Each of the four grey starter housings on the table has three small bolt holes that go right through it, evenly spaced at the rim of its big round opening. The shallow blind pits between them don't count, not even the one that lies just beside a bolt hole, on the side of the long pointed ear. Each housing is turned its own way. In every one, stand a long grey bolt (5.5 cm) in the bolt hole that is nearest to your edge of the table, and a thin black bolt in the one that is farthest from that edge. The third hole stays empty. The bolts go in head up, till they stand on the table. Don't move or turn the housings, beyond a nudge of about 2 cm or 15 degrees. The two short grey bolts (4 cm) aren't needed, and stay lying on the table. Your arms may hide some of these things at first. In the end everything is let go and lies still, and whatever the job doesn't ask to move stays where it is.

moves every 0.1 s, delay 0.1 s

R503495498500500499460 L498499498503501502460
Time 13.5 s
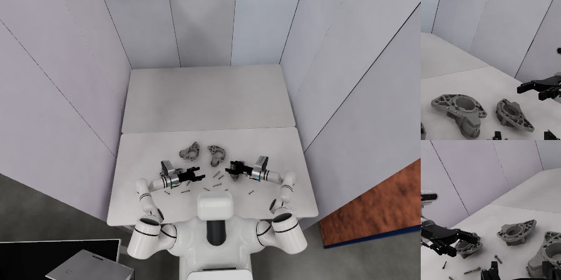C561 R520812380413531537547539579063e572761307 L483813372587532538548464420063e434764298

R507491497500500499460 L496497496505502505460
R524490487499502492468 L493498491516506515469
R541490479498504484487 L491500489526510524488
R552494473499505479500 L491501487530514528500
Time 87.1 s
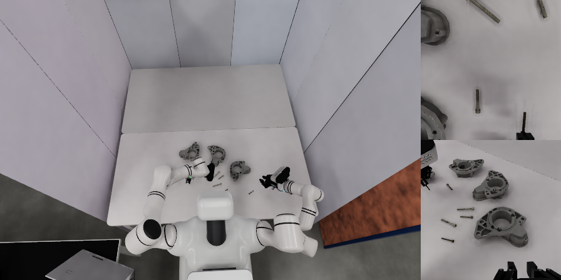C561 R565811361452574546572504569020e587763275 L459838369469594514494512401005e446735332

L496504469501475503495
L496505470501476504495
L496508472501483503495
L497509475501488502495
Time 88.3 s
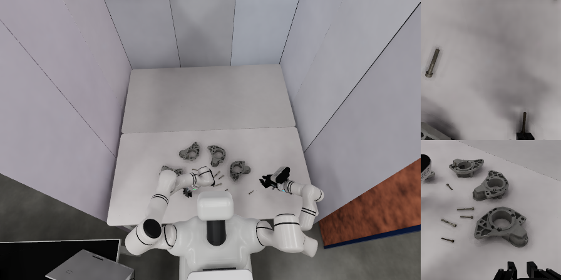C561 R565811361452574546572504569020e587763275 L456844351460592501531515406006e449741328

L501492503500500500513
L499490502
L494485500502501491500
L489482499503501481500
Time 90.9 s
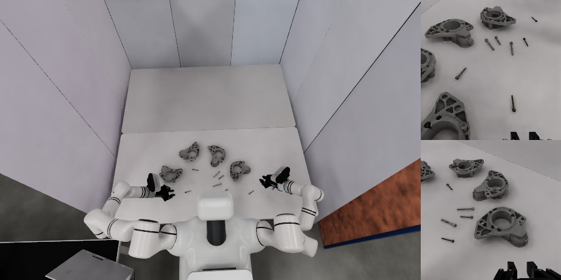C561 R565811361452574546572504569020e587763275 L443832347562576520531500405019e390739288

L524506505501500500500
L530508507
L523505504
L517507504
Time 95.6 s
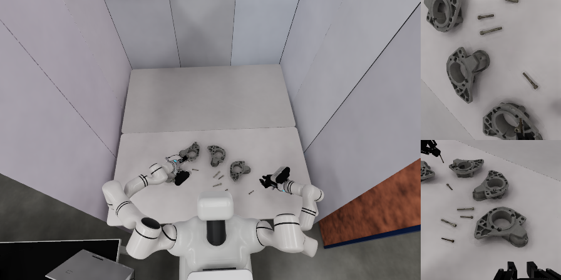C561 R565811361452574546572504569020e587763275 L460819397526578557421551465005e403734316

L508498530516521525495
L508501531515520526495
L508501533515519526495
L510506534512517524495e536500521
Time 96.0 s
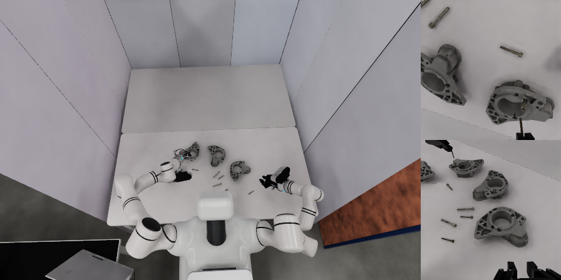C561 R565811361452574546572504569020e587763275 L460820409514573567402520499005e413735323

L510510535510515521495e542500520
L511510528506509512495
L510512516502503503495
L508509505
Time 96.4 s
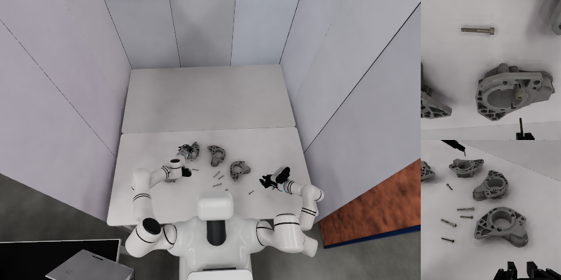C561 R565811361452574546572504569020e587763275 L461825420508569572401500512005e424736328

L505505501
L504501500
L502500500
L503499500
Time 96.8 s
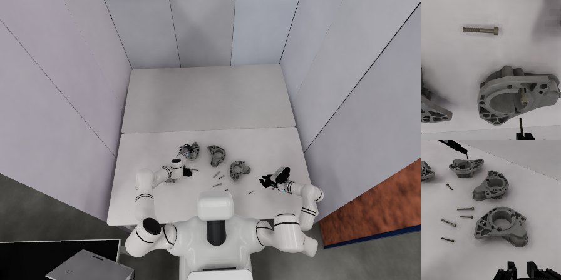C561 R565811361452574546572504569020e587763275 L461827421508569572401500512005e427737328

L503499500
L503499500
L503499500
L502499499
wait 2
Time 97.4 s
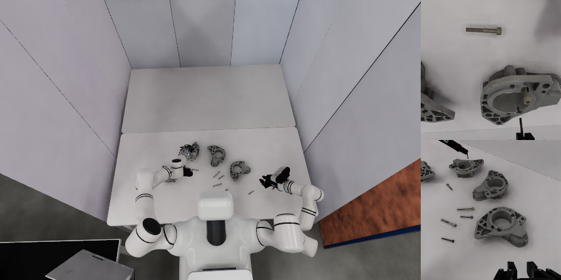C561 R565811361452574546572504569020e587763275 L463827420509569571401500513005e427737328

L498500501
L498500501
hold
hold
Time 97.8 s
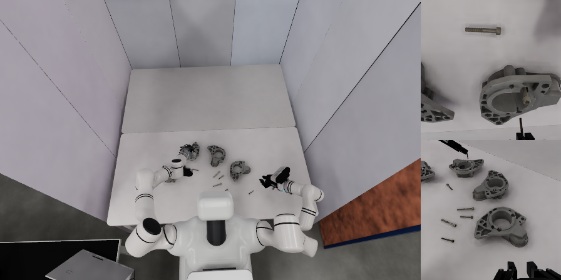C561 R565811361452574546572504569020e587763275 L462826420509569572401500512005e427737328

hold
L500501499
L500501499
L500503498
L500503499
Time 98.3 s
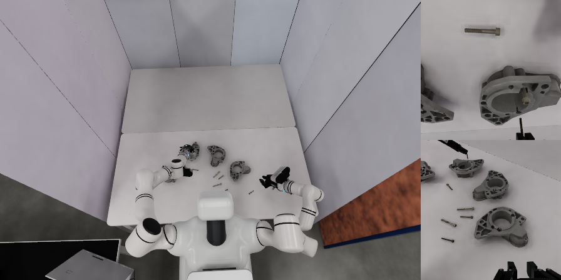C561 R565811361452574546572504569020e587763275 L462827420509569572401500512005e427738328

L501504499
L501503499
L501503499
L501503499
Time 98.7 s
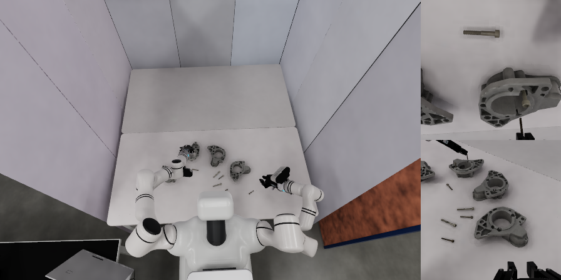C561 R565811361452574546572504569020e587763275 L462828420509569572401500512005e427738328

L501504499
L502504499
L501503499
L502503499
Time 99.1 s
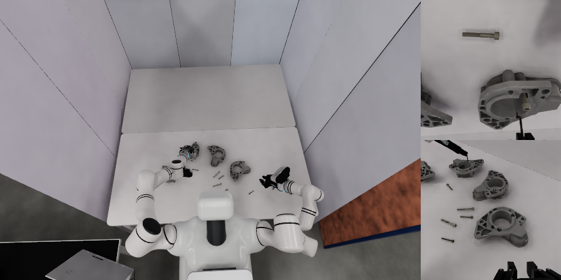C561 R565811361452574546572504569020e587763275 L462829420509569572401500512005e428739328

L501503500
L501503499
L501502499
L502502499
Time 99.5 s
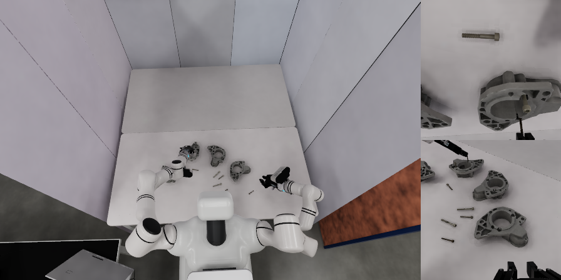C561 R565811361452574546572504569020e587763275 L462829420509569572401500512005e428739327

L501502499
L501502499
L501502500
L501502500
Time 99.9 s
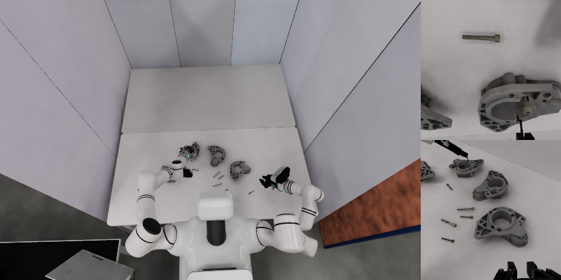C561 R565811361452574546572504569020e587763275 L462830420509569572401500512005e428740327

L501502500
L502501499
L502501499
L501502500
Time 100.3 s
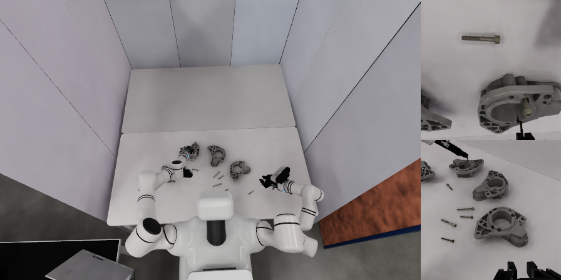C561 R565811361452574546572504569020e587763275 L462830420509569572401500512005e429740327

L500502500
L501502500
L502502499
L501502499
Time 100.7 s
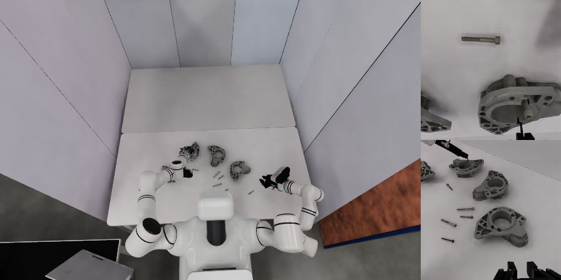C561 R565811361452574546572504569020e587763275 L462831420509569572401500512005e429741327

L500503500
L500505500
L501506499
L501505499
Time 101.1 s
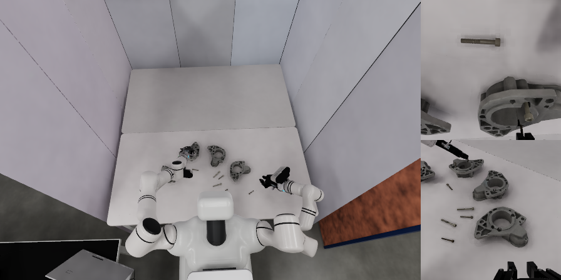C561 R565811361452574546572504569020e587763275 L462832420509569572401500512005e430741327

L501503499500500500515
L501501500500500500515
L501501500500500500512
L500500500
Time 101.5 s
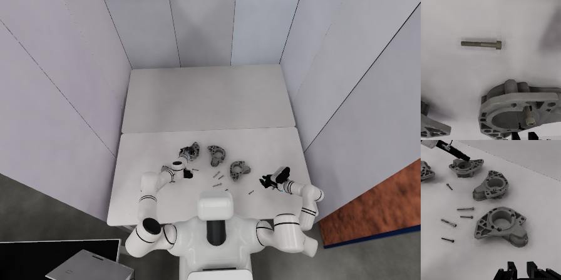C561 R565811361452574546572504569020e587763275 L462833420509569572401500512019e431742326

hold
hold
hold
hold
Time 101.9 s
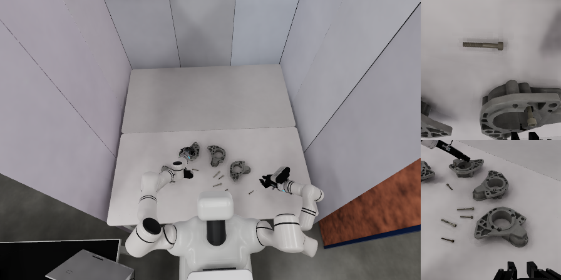C561 R565811361452574546572504569020e586763275 L462833420509569572401500512019e430742326

R498499499498503501500 L498495497
R495497497495505502500 L498490494
R489498492484516503500 L491477480499500499500
R485500489475527504500 L485467468499501498500
R481500490474531503500 L474465460497501497500
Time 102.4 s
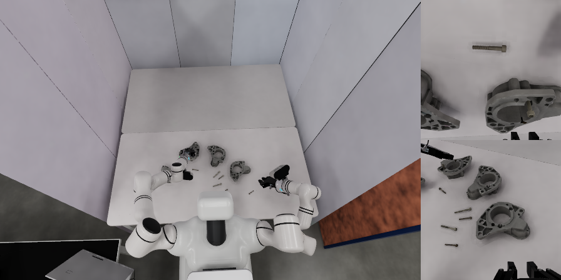C561 R562811358459582540587521545020e584764279 L463825412512570571401503514019e419737324

R481503489473534502500e490503531 L467469455496501495500
R480505490475537500500e487502533 L465475451494502493500
R483506491476537498500 L462481449493503492500
R482509491479539497500 L462485448492504491500
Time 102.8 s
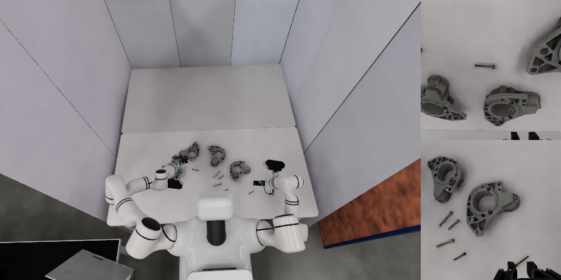C561 R557813353475593525595529489020e579765288 L455815395521572566402512518019e399727316

R480512490480539495500 L461489447492504490500
R478520488482539494500e468500523 L460493446491504490500
R477526489484539492500e471498517 L460496445491504490500
R484535492489527493500 L464498453493504491500
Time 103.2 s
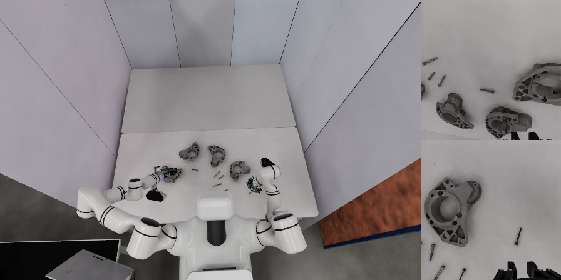C561 R550822347495600505565507425020e566766298 L441810370540574554408532523019e384711299

R487540495494515496500 L467501459494503493500
R494530496497507498500 L479503473496501496500
R499517497 L489503486
R500506500e511499500 L497502494
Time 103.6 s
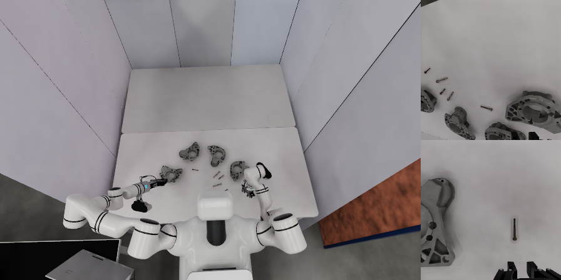C561 R547834346500600500556500417020e563766299 L433811359546574549411540524019e381705291

R500502500e511499501 L498501498
R503500501
hold
hold
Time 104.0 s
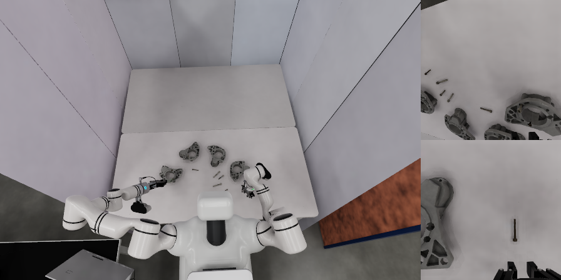C561 R547834346500600500556500417020e564766299 L433812358546574549411540523019e381705291

hold
R504502503503500496500
R509504506506500492500
R511509507507500490500
R511512506506500491500e512499498
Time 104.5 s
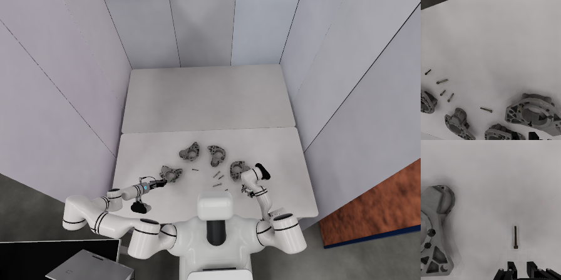C561 R550836348509599507556501417020e565766298 L433812358546574549411540523019e381705291

R509512504504500493500e515498501
R512509504503499493500
R508507503502500496500
R503507501e511497505
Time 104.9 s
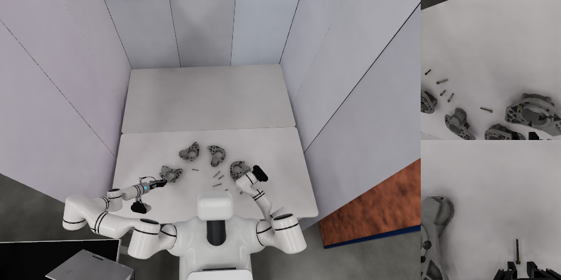C561 R552839349517598512557500417020e568766297 L433812358546574549411540523019e381705291

R502508500e515495507
R504506502
R504504502
R501504501
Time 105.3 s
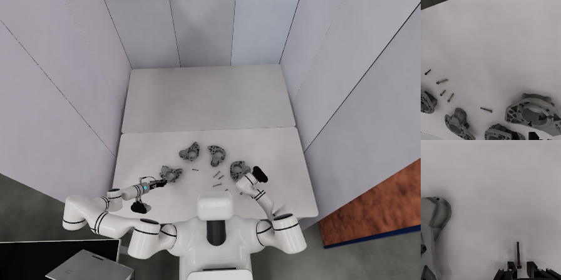C561 R553842350517598512556500417020e571765299 L433812358546574549411540523019e381705291

R500505500e513494509
R500503499e513494509
R504500503
R502500502
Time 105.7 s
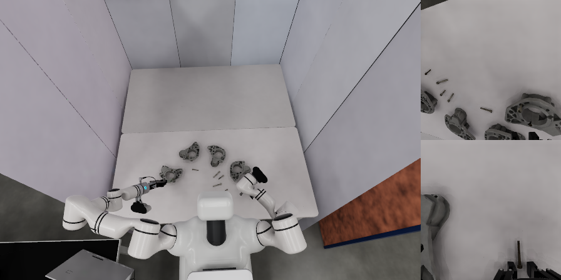C561 R553844350517598512556500417020e574763301 L433812358546574549411540523019e381705291

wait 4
R500501500
R500502500
R500502500e512492511
R500502500e515490514
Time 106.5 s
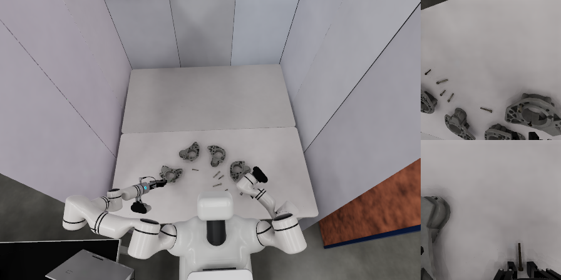C561 R552845349517598512556500417020e575763302 L433812358546574549411540523019e381705291

R504500503
R503501502
hold
R500502500e509492510
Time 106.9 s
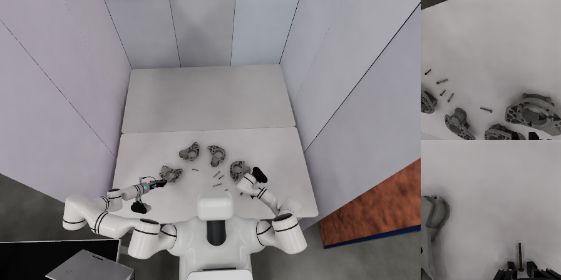C561 R553845350517598512556500417020e578760306 L433812358546574549411540523019e381705291

R500502500e510490512
R500500500
hold
R500499500
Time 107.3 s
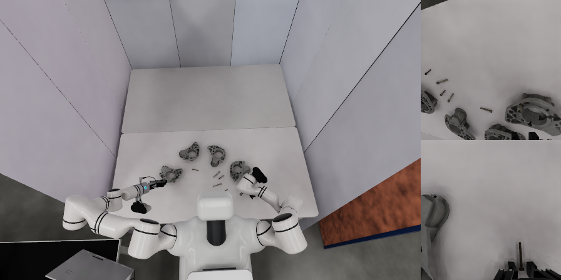C561 R553845350517598512556500417019e580759308 L433812358546574549411540523019e381705291

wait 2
R501499499
R501500499500499500493
R501502499499499500493
R500503499499500500494e503495506
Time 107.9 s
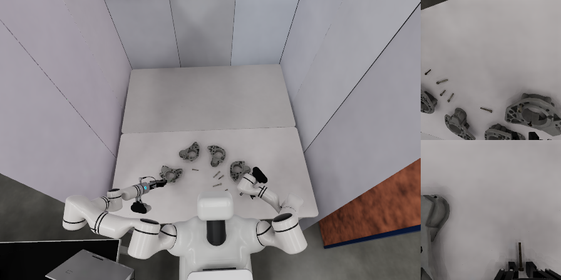C561 R553845349517598512557500418015e580758308 L433812358546574549411540523019e381705291

R500502501e504495506
R500501501500499500487
R500501501501500500488
R500500500501500500494
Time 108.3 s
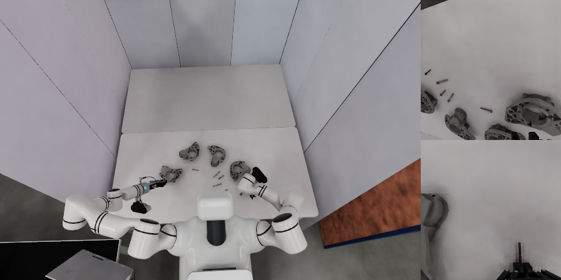C561 R553846349517598512556500417006e581757310 L433812358546574549411540523019e381705291

R500500500500500500494
R500500500500500500494
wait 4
R500497501500496500494
R500494502500491500494
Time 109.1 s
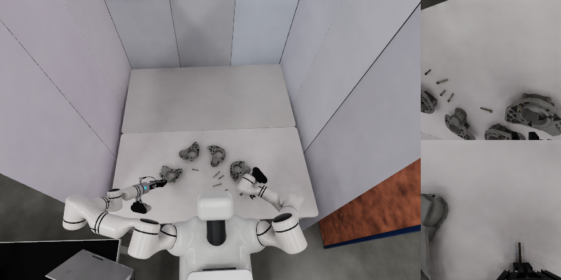C561 R553845350517598512558500419006e582756310 L433811358546574549411540523019e381705291

R500494504500475500494
R499495506500461500494
R501496507500457500494
R503497507500456500494
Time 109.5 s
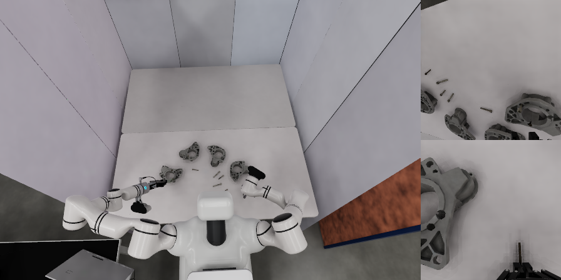C561 R551844351509598518590500456006e589752310 L433811358546574549411540523019e381705291

R503498508501456500494e525482498
R503498509501456500494e522482498
R502500506500456500494
R502500506500456500494
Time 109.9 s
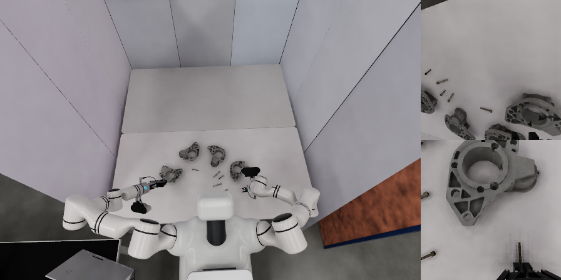C561 R551843353497598520599500515006e597745312 L433811358546574549411540523019e381705291

R503499510501457500494
R502499511501457501494
R502500510501458500494e501484513
R501501511501461500494e496491511
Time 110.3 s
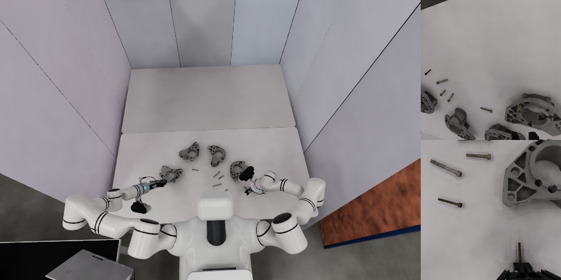C561 R551844355485598514568500574006e601736317 L433811358546574549411540523019e381705291

R499504506499476501494
R499504504499490501494
R498500501500496500514
R498497500500499500513
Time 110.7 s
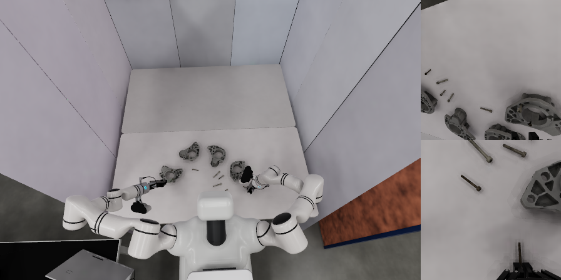C561 R551845357481598508541500591007e600734320 L433811358546574549411540523019e381705291

R499495501501500501511
R502495500
R500492501506500512500
R497489502511500523500
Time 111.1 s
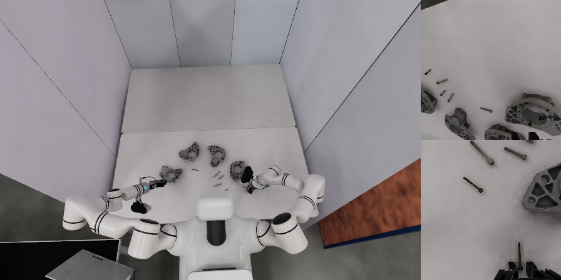C561 R548842358473596512538499593018e603734315 L433811358546574549411540523019e381705291

R504496496509503525500
R508502497506506518500
R503504496506506519500e493536454
R499502495506503517500
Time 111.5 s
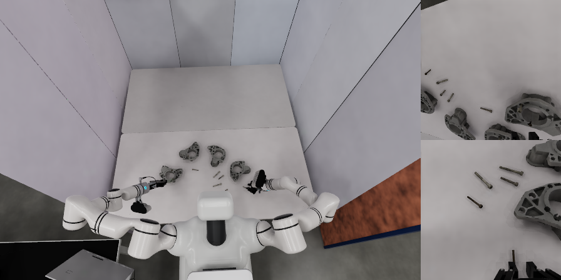C561 R550840360447581525538496593018e608741300 L433811358546574549411540523019e381705291

R497509490501504515500
R494509495502501512500
R495508498501502507500
R494505497499501504500
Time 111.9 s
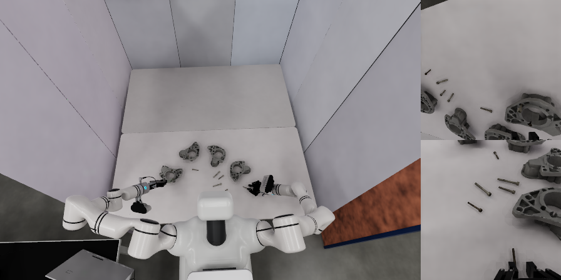C561 R551844357436572529541500591018e603750292 L433811358546574549411540523019e381705291

R497502500500500502494
R499501501500500501494
R499501501500500500495
R499501500
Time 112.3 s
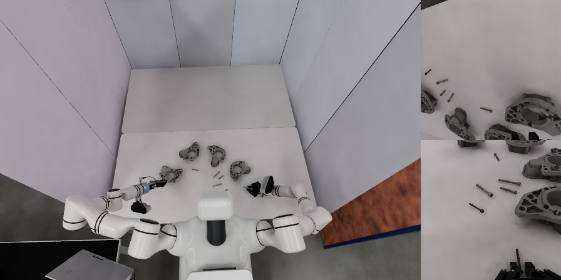C561 R550844357435571529541500591013e602751292 L433811358546574549411540523019e381705291

R499501500500500500487
R499501500500500500487
R499501500500500500494
R500501500500500500494
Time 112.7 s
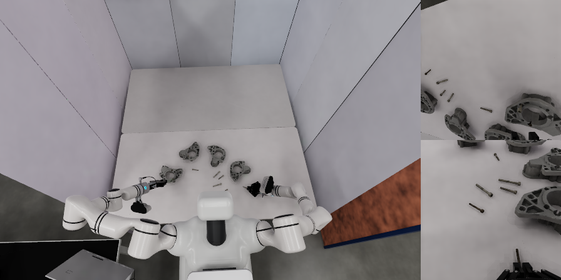C561 R550844357435570529541500591006e602751292 L433811358546574549411540523019e381705291

R500501500500500500494
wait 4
R500495500
R500490501
R499478509509491495494
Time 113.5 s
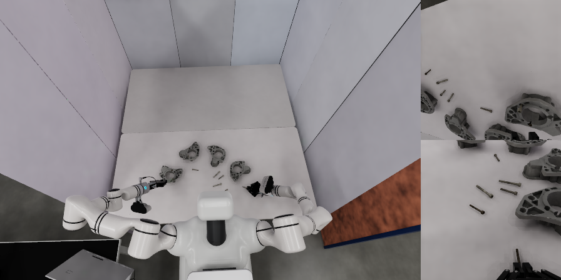C561 R549843357435570529541501591006e602751292 L433811358546574549411540523019e381705291

R499470515517483490494
R498472520526475486494
R499480521531469482494
R496485522531468481494
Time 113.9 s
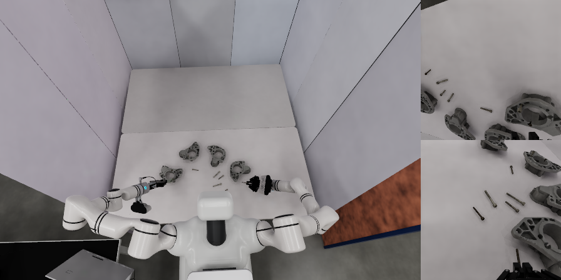C561 R548833364438572531505464593006e606746293 L433811358546574549411540523019e381705291

R495487523531468482494
R495490522530467481494
R494491521530467481494
R493491522530467480494e493505509
